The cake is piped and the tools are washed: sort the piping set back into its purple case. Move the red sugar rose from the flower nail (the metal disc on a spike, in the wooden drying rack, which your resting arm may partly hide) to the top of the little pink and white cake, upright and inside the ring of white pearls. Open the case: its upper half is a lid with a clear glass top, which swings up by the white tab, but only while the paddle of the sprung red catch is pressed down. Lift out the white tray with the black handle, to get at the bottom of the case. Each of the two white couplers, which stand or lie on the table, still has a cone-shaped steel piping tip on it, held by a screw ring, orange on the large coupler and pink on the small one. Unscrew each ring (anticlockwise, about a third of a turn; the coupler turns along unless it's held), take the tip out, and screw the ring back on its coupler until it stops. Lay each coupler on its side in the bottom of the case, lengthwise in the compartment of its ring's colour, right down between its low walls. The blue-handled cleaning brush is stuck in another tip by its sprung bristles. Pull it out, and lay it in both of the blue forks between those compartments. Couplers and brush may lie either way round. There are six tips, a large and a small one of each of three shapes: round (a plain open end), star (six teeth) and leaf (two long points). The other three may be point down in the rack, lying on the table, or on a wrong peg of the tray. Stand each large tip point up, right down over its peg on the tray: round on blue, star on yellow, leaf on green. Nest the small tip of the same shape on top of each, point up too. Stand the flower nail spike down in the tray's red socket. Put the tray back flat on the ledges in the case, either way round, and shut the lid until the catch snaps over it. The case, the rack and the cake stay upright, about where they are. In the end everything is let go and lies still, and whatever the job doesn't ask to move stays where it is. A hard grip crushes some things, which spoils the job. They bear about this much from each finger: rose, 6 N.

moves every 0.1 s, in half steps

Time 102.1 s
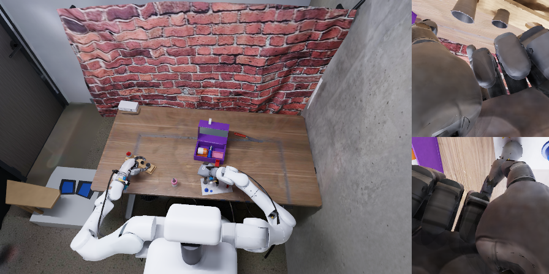C556 R508849401519597517568500426015e597792319 L411845422564570532458498591049e379783293

L465504490501494492500
L473502493500496494500
L486508498500496494500
L496514500
L503516503502498496500
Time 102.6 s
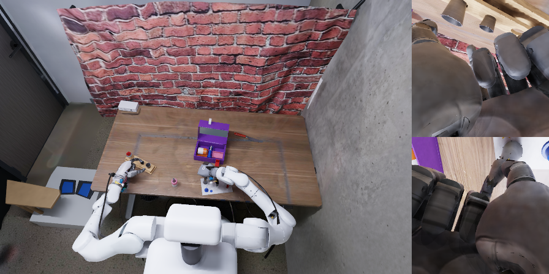C556 R508849401519597517568500426015e597792319 L407847421567566534455500589049e381785293

L502512505502498496500
L502514505500496494500
L502510505
L501506503
hold
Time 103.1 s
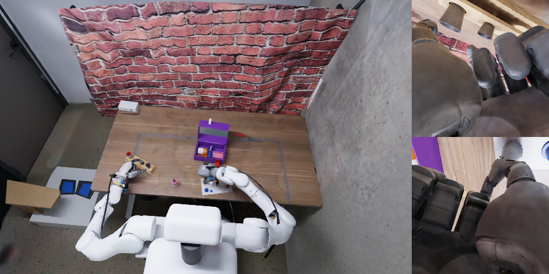C556 R508849401519597517568500426015e597792319 L407849421568564535453501588049e383788294

hold
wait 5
R498504499499500502490
R499508497500500504490
R500514496
R503518497501500503490
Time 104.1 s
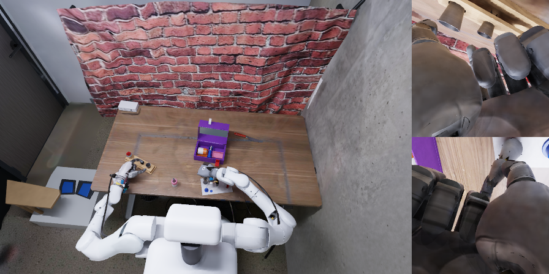C556 R508850401516597517568502427015e598793318 L407849422568564536453501588049e383788294

R503518499
R503520497
R503514497
R502514496
R502516496
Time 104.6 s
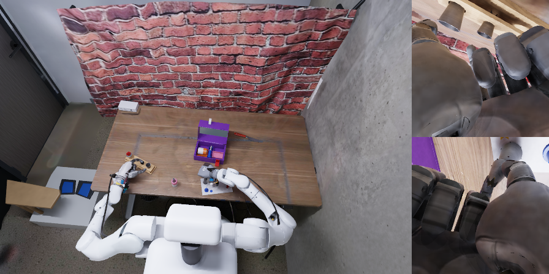C556 R508853401515597518568503427015e598793317 L407849422568564536453501588049e383788294

R502516496
R500512496
R499506497
R501504498
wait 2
L510510507
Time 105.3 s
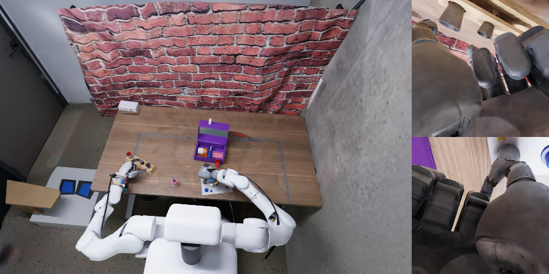C556 R508854401515597518568503427015e597793317 L407850422568564536453500588049e383788294

L519518510
L520518509
L514516508
L512514507
L510512507
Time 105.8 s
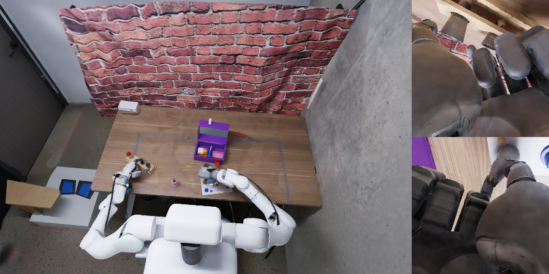C556 R508854401515597518568502427015e597793317 L411853424568564536453500588049e385791296

L510510507
L508510506
L510510507
L508510506
L506506502
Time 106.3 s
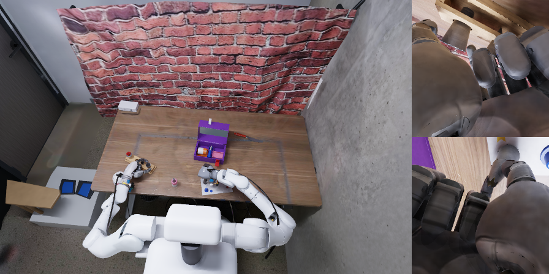C556 R508854401516597518568502427015e597793317 L414855425568564536453501588049e387793298

hold
hold
hold
L498502499500500500460
L500500500500500500460
L500500500500500500474
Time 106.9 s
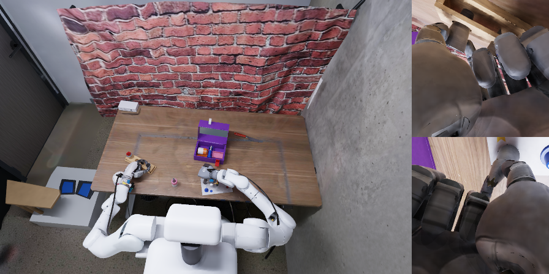C556 R508854401516597518568502427015e597793317 L414856425568564536453501588024e387793298

L500500500500500500479
L500500500500500500479
L500500500500500500479
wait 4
R500500500498500499529 L500480500
R500500500498500499529 L500460500
R498498499500500500521 L511438500498500490490
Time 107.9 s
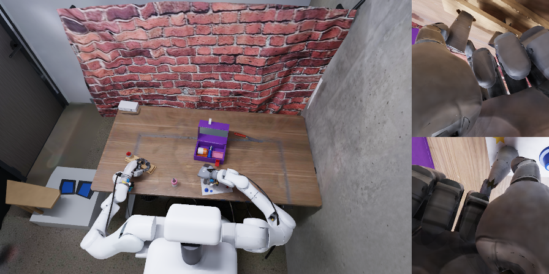C556 R508855401516597517568502427037e597793317 L414851425569563536453502588024e385791296

L522430499493502482490
L519456497495502487490
R499470502 L522460499492502483490
R500440500 L533454499488500473490
R503424514505504513500 L541440500487502469490
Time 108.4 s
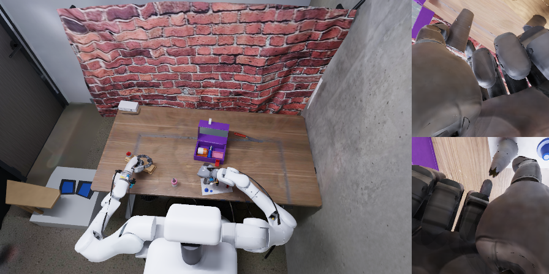C556 R508848400514598517568503427038e599792317 L420838425580551531455519587024e382787292

R505428524508506527500 L541440500488502467490
R511444524509508534500 L539442499485502468490
R513454525509510536500 L541442500485502468490
R512460523509510536500 L542440498487502469490
R514464523509508536500 L542440498487502469490
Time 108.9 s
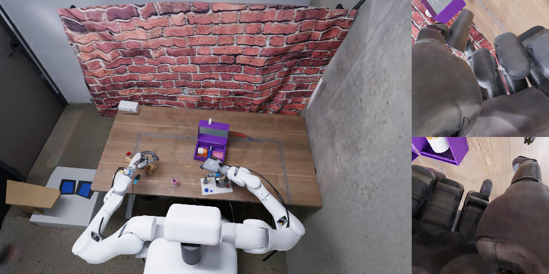C556 R508834406484596525558529424038e604789309 L430824426593528525465543583024e381785291

R513464521507508535500 L542442498485502468490
R514464523507510535500 L541442500486502466490
R514462523508510538500 L548450499486502466490
R514464523506508537500 L555458499486500466490
R512466523507508535500 L562470502486500466490
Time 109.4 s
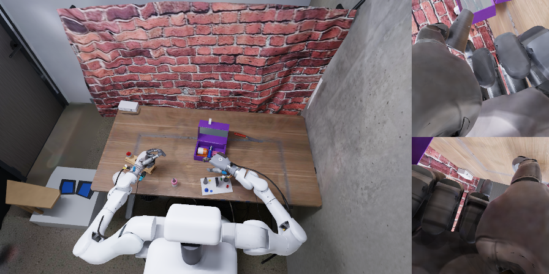C556 R510823412456583533539551424038e605790303 L442813426597501523481562576024e382787290

R511464524509508536500 L569484501486502466490
R510464522508508538500 L574494501486502466490
R512466523506510537500 L574496501486502466490
R510466524506510537500 L574498501486502466490
R508464523506508537500 L574498501486502466490
